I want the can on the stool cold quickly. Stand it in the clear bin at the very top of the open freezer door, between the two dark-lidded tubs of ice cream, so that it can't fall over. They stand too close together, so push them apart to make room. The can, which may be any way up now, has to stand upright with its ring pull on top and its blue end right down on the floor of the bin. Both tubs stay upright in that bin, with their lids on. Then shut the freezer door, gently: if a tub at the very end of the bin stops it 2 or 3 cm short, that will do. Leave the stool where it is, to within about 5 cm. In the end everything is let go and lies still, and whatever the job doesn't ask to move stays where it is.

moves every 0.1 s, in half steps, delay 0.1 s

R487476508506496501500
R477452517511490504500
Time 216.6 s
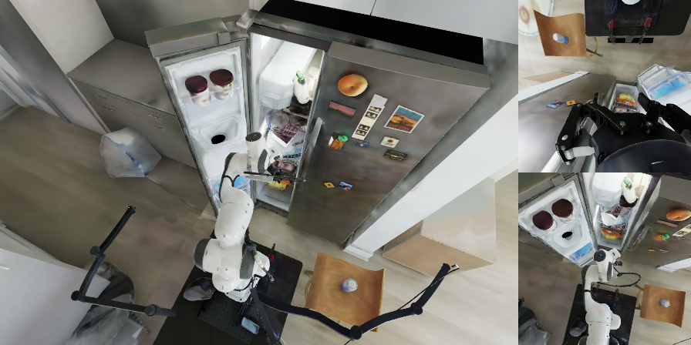C558 R513781415526596493410527534088e467711302

R455408531521482506488
R439372542530476509488
R427346546537470512483
R421334547539468513491
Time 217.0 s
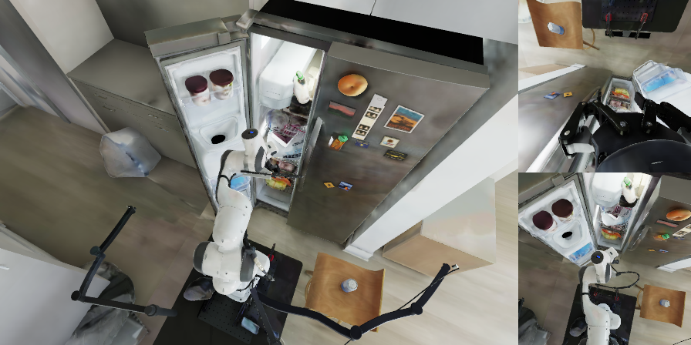C558 R506768421524597507407521528075e467712299

R421332545539466513484
R423334547539466513492
R424336551539466513485
R425338555539466513492
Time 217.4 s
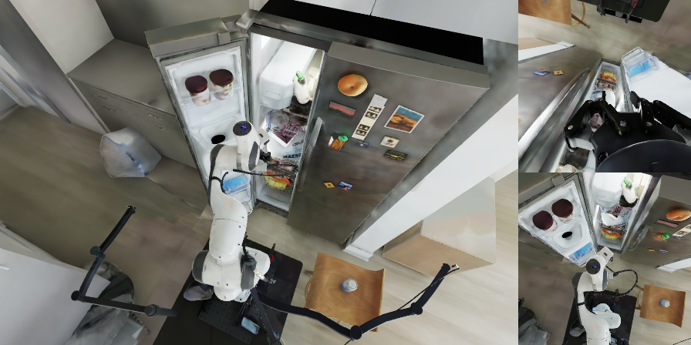C558 R494744428516594530402512516057e467714293

R425338557537466514486
R425338558537466514492
R426336560537466514486
R424336565537466512492
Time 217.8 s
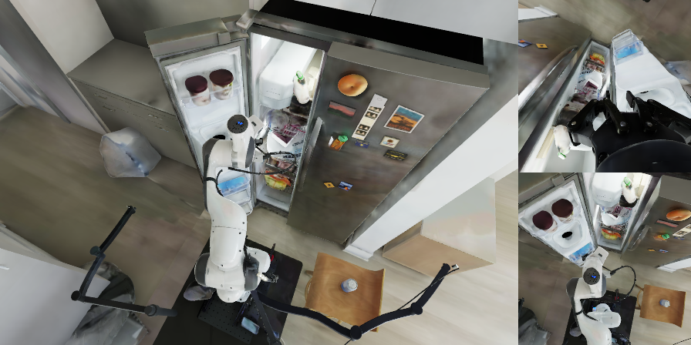C558 R483723433506588547400505504041e469714293

R425336567537466512486
R423336569537466512492
R424334571537464512486
R426332571539464511492
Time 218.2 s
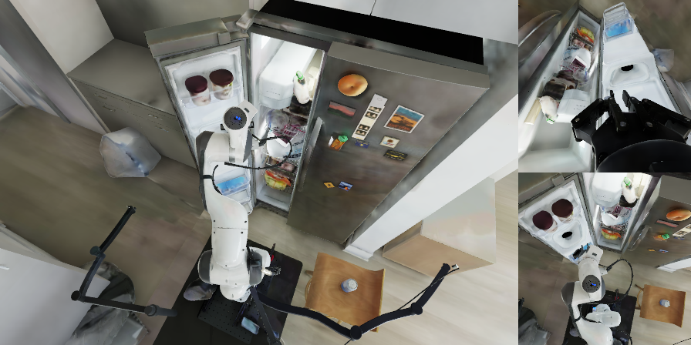C558 R471700441493577563401500489024e472712296

R426332571539464511486
R426332571539466511492
R431342566534468510488
R436354563532470508494
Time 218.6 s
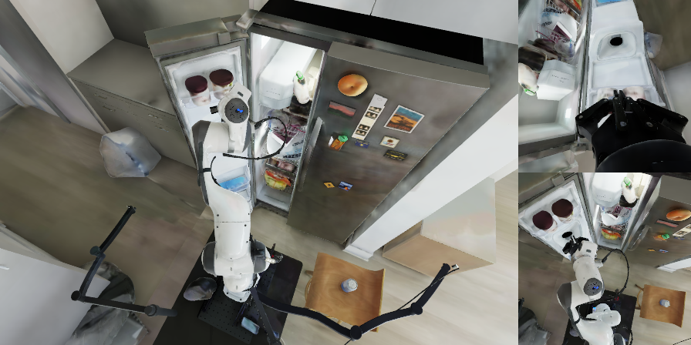C558 R460677448478563575404499473009e475710304

R449380554526476507492
R460400546521480504500
R476432535515486503500
R486454525511490502500
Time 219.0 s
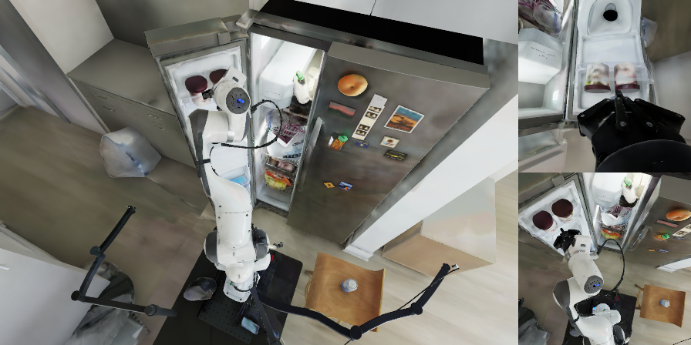C558 R452662454468553578407499463001e476709313

R495472517506494501500
R498478513506496501500
R499482508504496501500
R499484508504496499500
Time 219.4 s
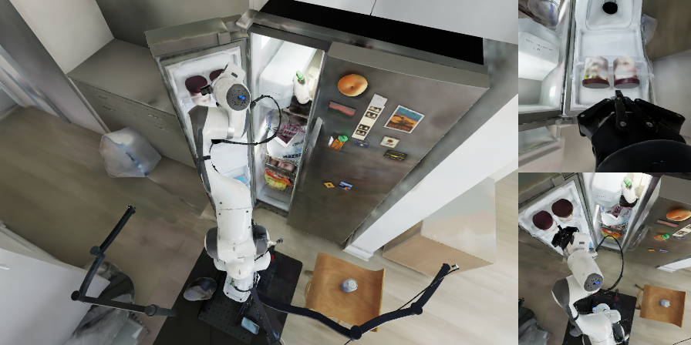C558 R451659456466551579408499461001e476709316

R499488506
R499492506
R499496504
hold
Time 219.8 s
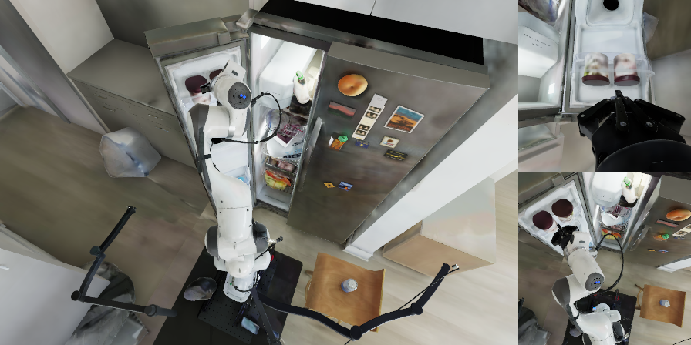C558 R451657457465550579408500460001e476709318

hold
R501502496
R501504496
R501504496
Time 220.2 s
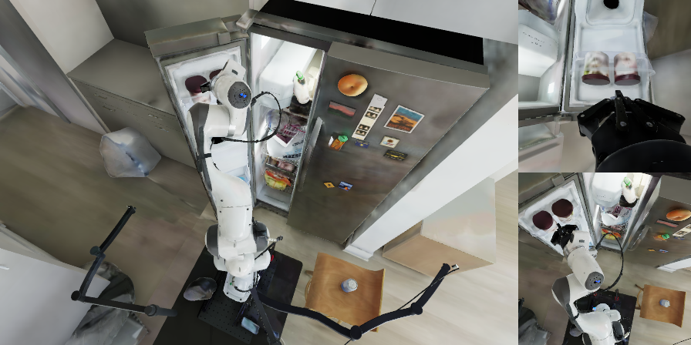C558 R451657457465550579408500460001e476709318

R501504496
R499504496
R499504496
R499504496
R499502496
R501502496
R501502496
hold
R491516520494500499500
R483532542487500496500
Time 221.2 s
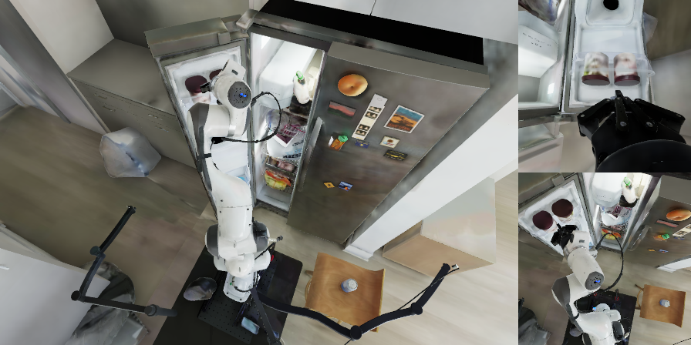C558 R451658457465551579409500460001e476709320

R474546570482502493500
R466550594480504491500
R469544595484506493500
R474534588489506494500
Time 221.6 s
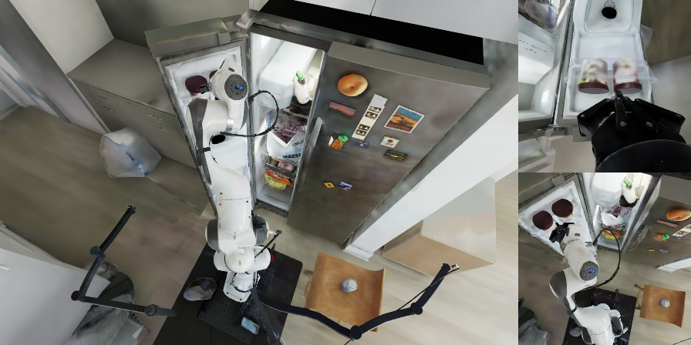C558 R448665463466558574409500458001e476709325

R482524570495506497500
R488518557498508498500
R488516547500508498500
R486516545502508500500
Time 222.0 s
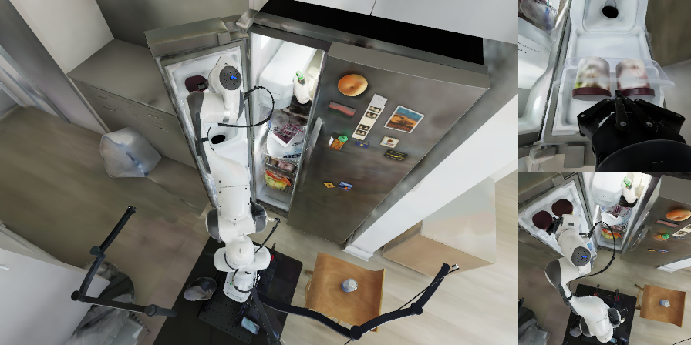C558 R445671472467562571409499458001e475710335

R486512537502506500500
R487506531502506500500
R490502524502506500514
R494498521504506499505
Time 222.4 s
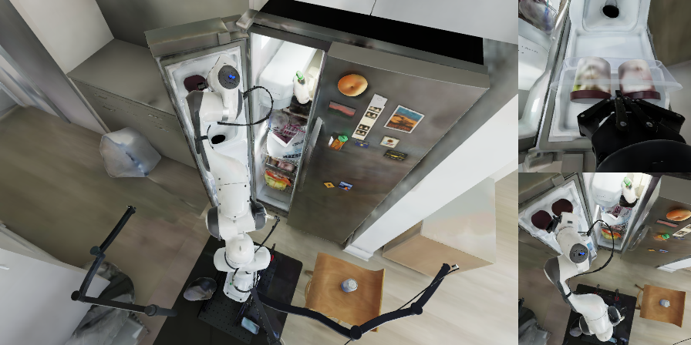C558 R444673475467563571409500458002e475711337

R495496519504506501500
R498498521504506501494
R497498519502506502500
R500498512
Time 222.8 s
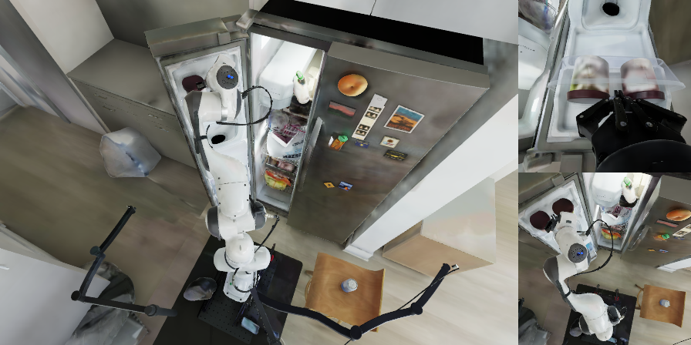C558 R443673476468562572408500460005e474711338

R501496506
R502492502
R504494499
R504496499
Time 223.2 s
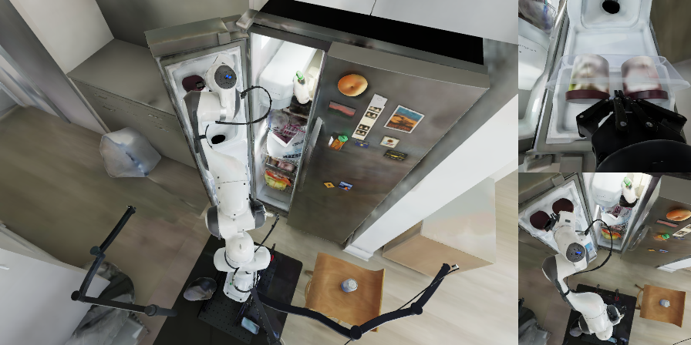C558 R442673477469562572408499461005e474711338

R504498501
R504500501500500498514
R504500501500500498512
R504502499500500498509
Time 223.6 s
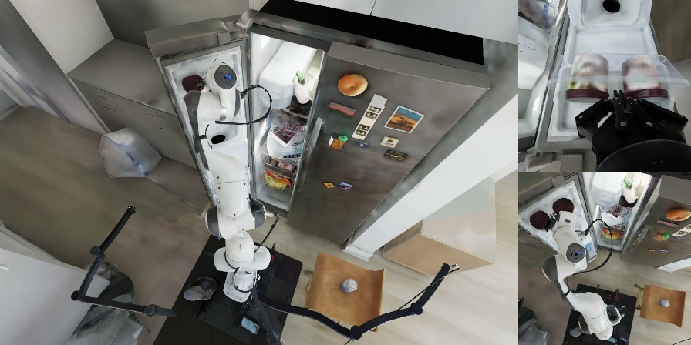C558 R443672477469561573408500461017e474711339

hold
R498502498
R497502496
R497502496
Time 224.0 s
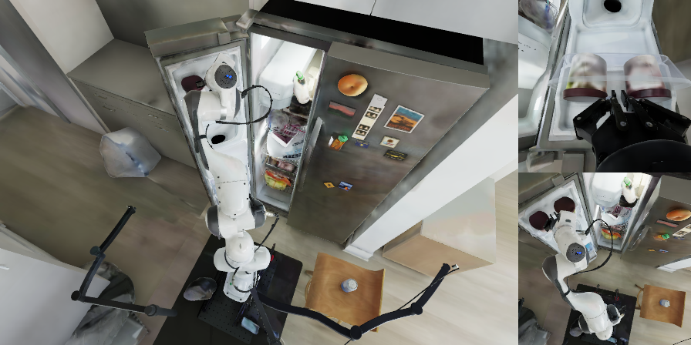C558 R443672478469561573408500461018e474711339

R499502496
R500502498
R500502498
R500502498
R500502498500498500513
R500502498500498500513
R500502498500498500510
hold
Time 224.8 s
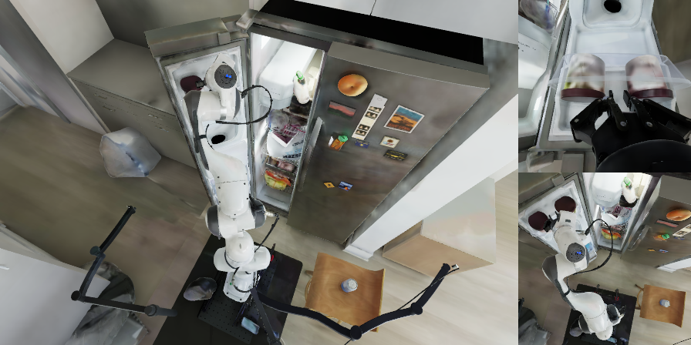C558 R443673477470562573408500461030e474711339

hold
hold
hold
hold
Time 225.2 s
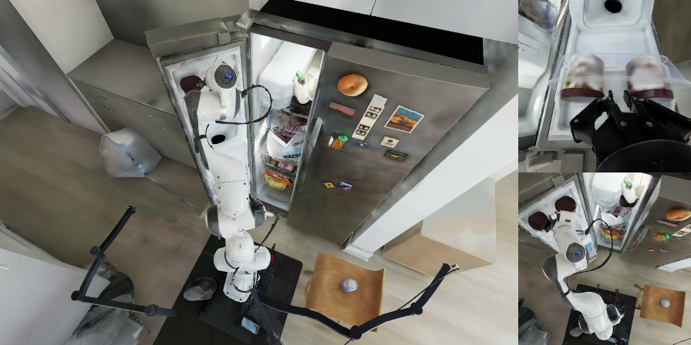C558 R443673477469562573408501461031e474711339

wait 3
R498502498498500502512
R498502498500500500512
R498502498500500500509
hold
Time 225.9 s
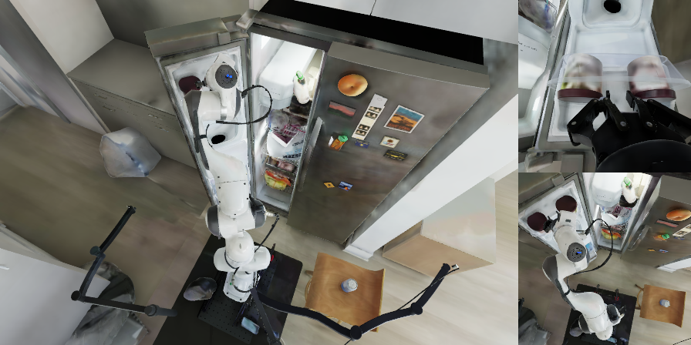C558 R443673477469562572408500460043e474711339

hold
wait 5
R500498498500500500507
R500498498500500500507
R500498500500500500505
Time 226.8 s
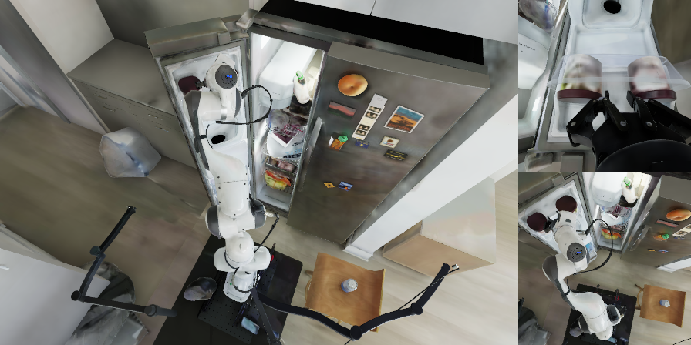C558 R443673477469562572408500460047e474711339

hold
hold
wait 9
R502486500500500500493
R502476498500500500493
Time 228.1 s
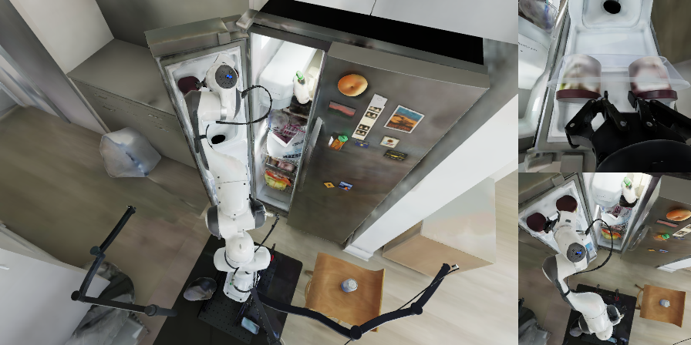C558 R443673477469562572408500460049e474711339

R509464482500500500488
R515458471500502500493
R538460428498502500495
R557464390
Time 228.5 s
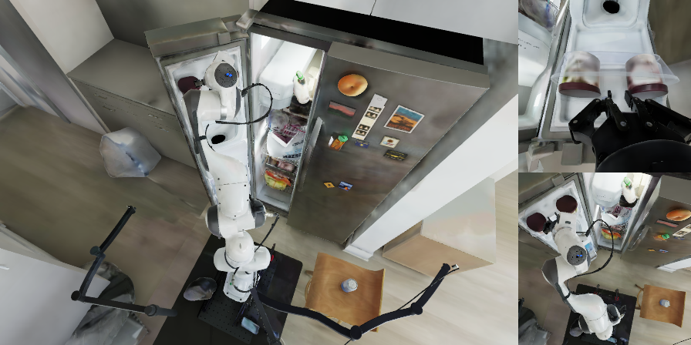C558 R443668473469561573408501460035e474711338

R585478356495510505500
R604494336493514505500
R627534349488530510505
R640570368483542515505
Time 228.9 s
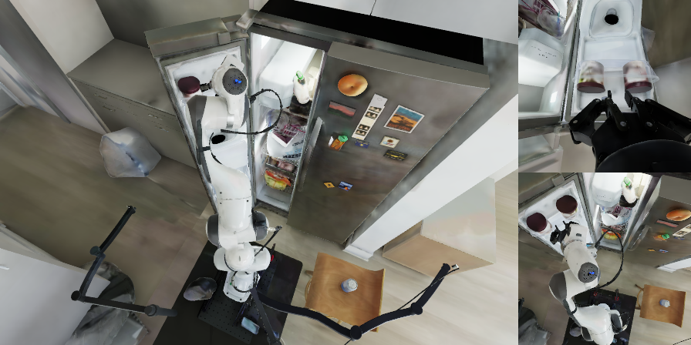C558 R457660453472561574406499466037e476709323

R649602395478554522507
R655620413474560527500
R659626424473566527506
R662624428474568527500
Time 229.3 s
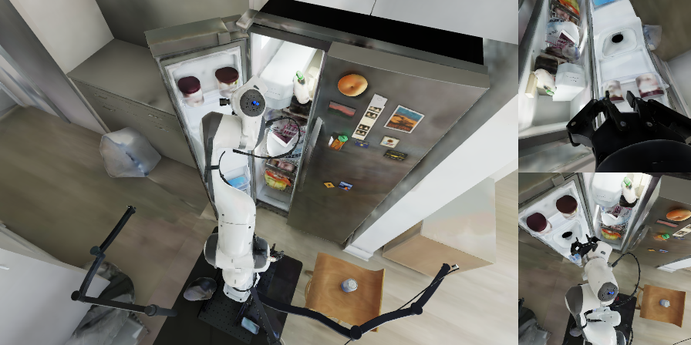C558 R479672439484566573401485492044e475710305

R659620426474570525508
R659618424474570525500
R657614422474570525507
R657612424474570525500
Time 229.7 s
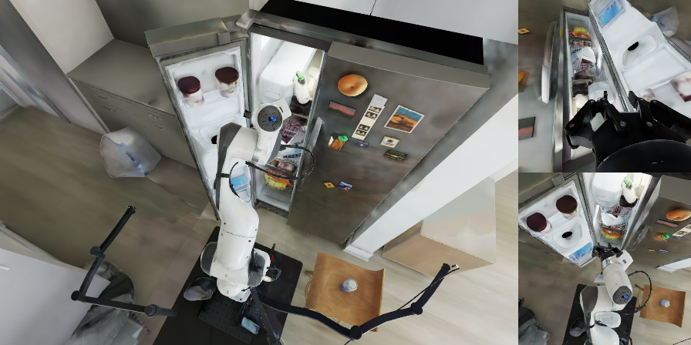C558 R500685431496573568406474522052e473712297

R657608424476570525506
R657606426476572525500
R657606426476572525507
R655604425474570525500
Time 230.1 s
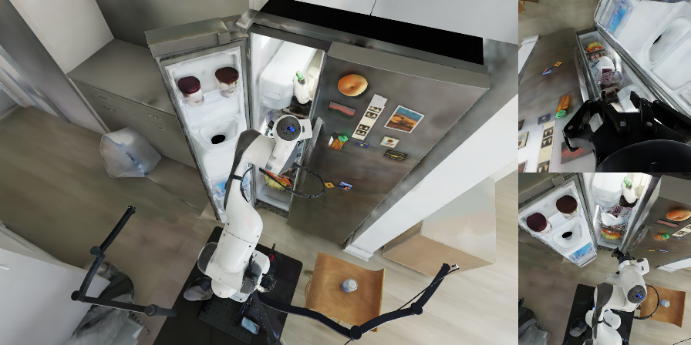C558 R524699421508580559423468555060e470713295

R655602427474570525507
R658600430474570525500
R661600434474570525507
R661600436472570525500
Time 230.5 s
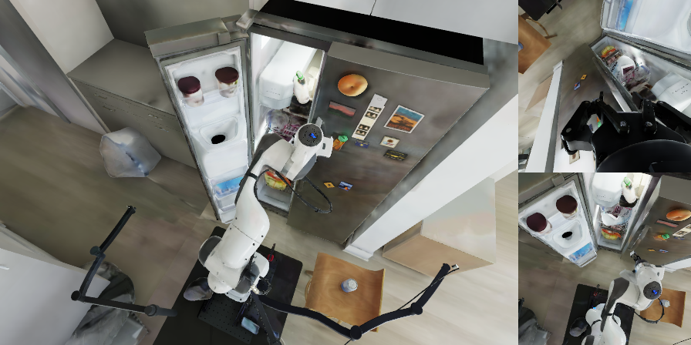C558 R549715409515589544453467582068e470712300

R661600434472570525520
R661594434472572525517
R658596432471570522514
R654598431471570518505
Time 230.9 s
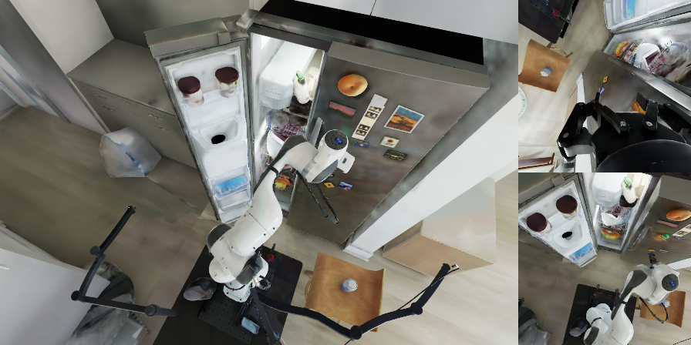C558 R569728400515594530483473595085e475710307

R645606428470568514500
R639612426469566510500
R628620422470564505500
R624624420469562500500
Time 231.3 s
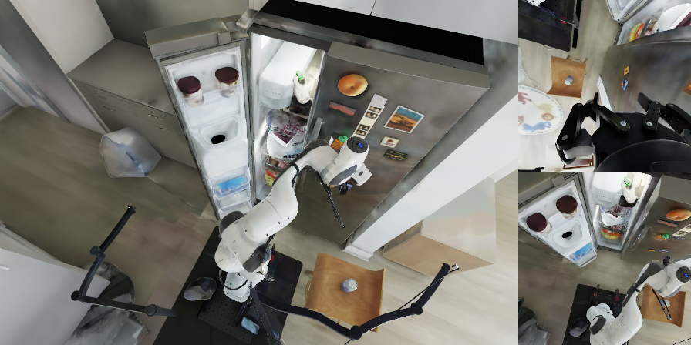C558 R591747388513599509519488597088e484709318

R613632418470560493500
R602642416470556489500
R588654415469552485500
R575660411468548481500
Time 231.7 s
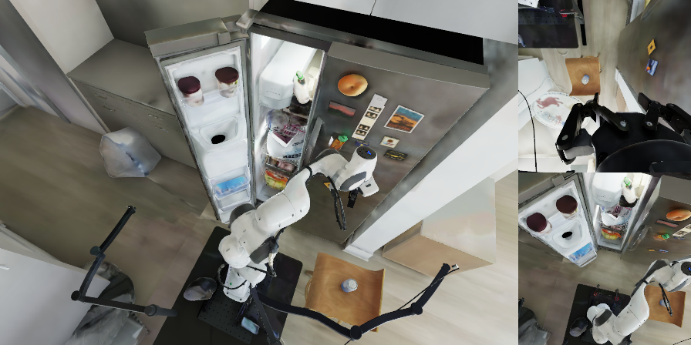C558 R607767376516598490546502589088e491710324

R561664410467542478500
R550666409467540474500
R538668410466534470500
R528670411466532468500
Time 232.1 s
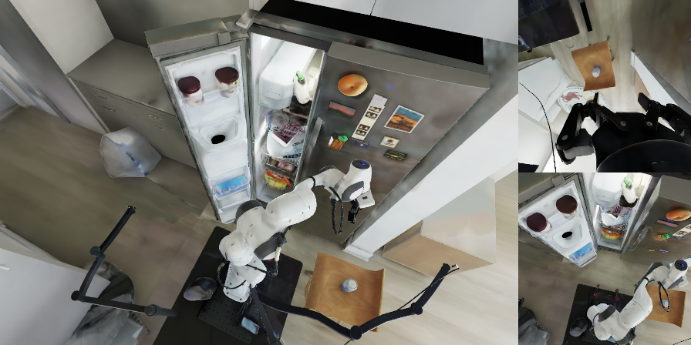C558 R616791362522592468564511576088e496712328

R520672411466528468500
R514674412465524466500
R512674412465522466500
R513676414465522466500
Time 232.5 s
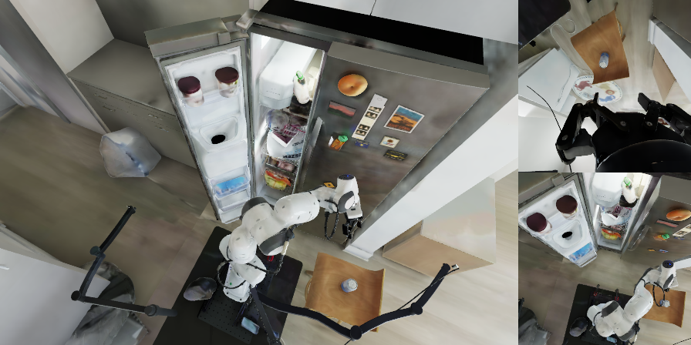C558 R618812351530581449574514566088e501714333

R513676416465522466500
R515676418465520466500
R518678419465520464500
R520678421465518464500
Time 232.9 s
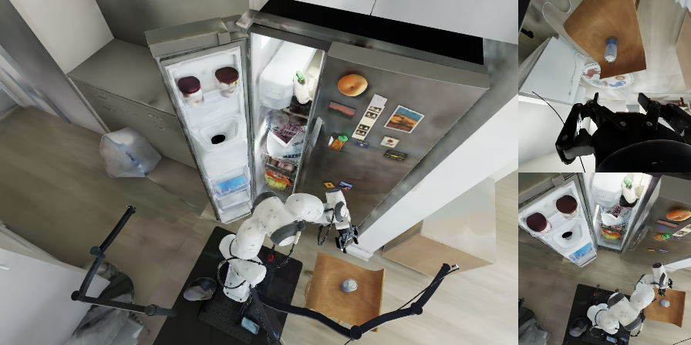C558 R619840335534562429585512552088e513723345

R522670431468516469500
R528660440473512473500
R534646453480508481500
R536634463487502486500
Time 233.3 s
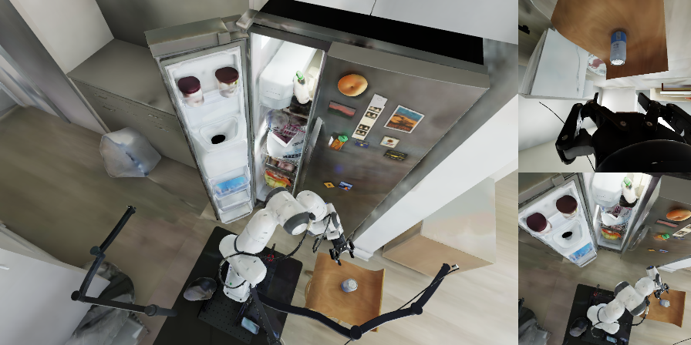C558 R619862326535548420590508543088e525736356

R536612473492500491500
R531594480499498494500
R526564485
R521538490
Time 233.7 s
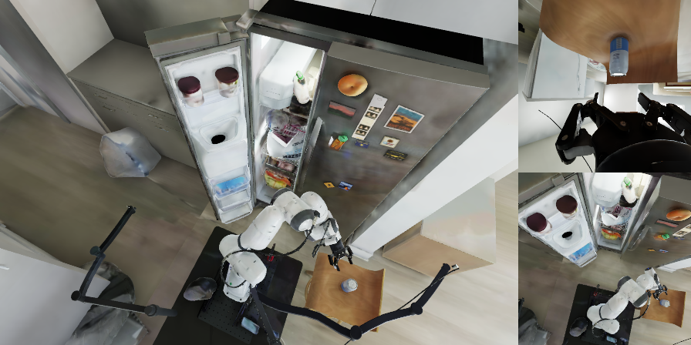C558 R621877322535542416591507541088e532750363

R515520493
R511512496
R508510497
R503510495
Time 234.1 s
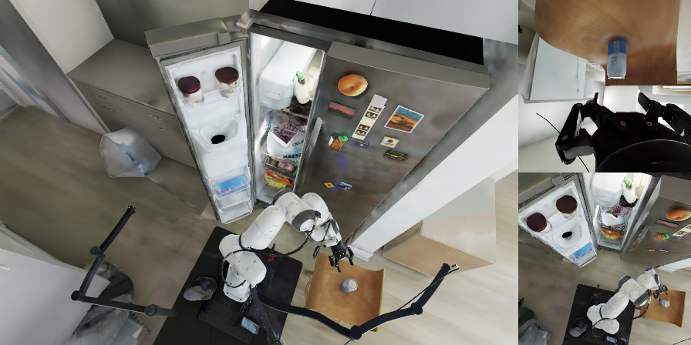C558 R623880322536542417591506542088e534754364

R501508496
R498506498
R496504501
R496504503
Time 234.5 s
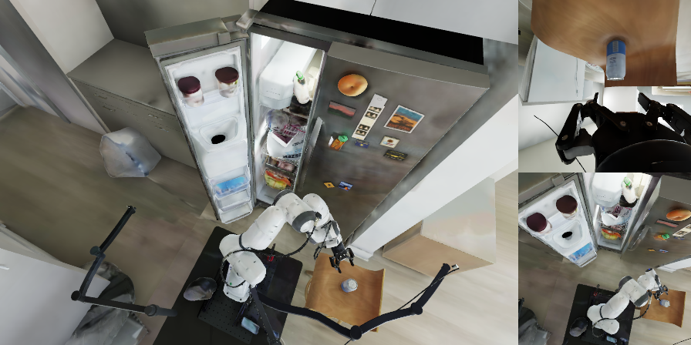C558 R624881321536543417590505543088e534754363

R496502503
R496502503
R496500503
hold
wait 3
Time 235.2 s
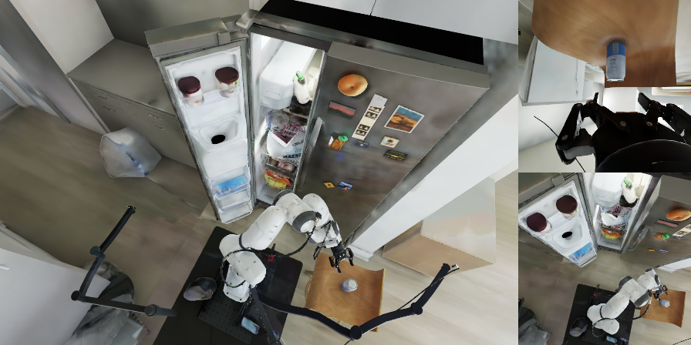C558 R624881321536544418590505543088e535754363

R508514486
R516532475
R525554457502500498500
R537570446
R544570439504500497500
R548562438
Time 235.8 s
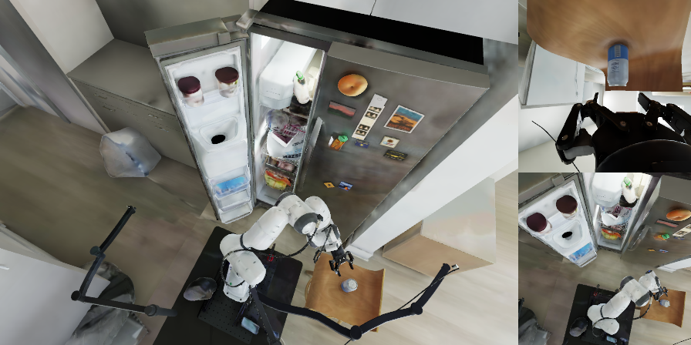C558 R625887316536544418590505542088e538758362

R548550442
R547540447e524556498
R544532451e518552501
R541528456
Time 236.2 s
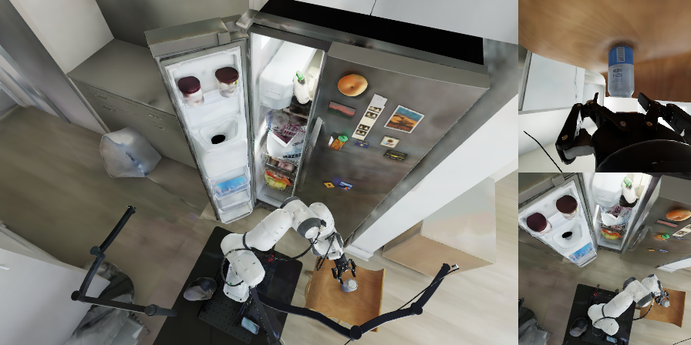C558 R630895306536545418591504542088e543766360

R531520472
R524514485
R520508496
R516502499
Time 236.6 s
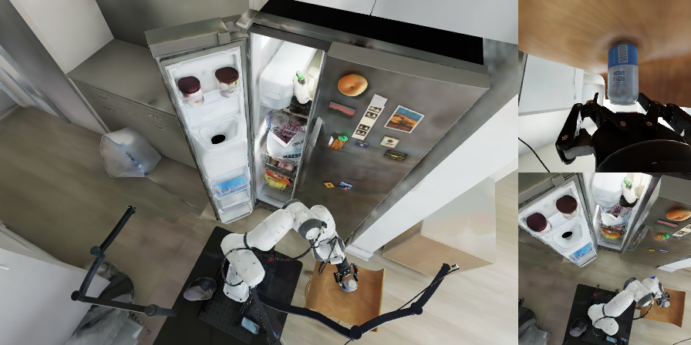C558 R632898302536544418590504542088e544770360

R512500500
R506500499
R502500498
hold
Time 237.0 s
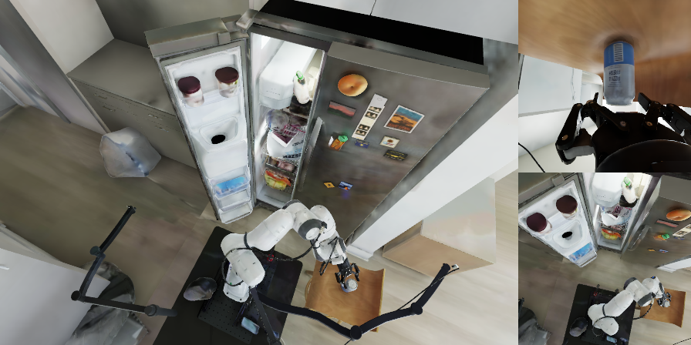C558 R634898302537544418590503543088e544771360

hold
hold
hold
R498498502500498500492
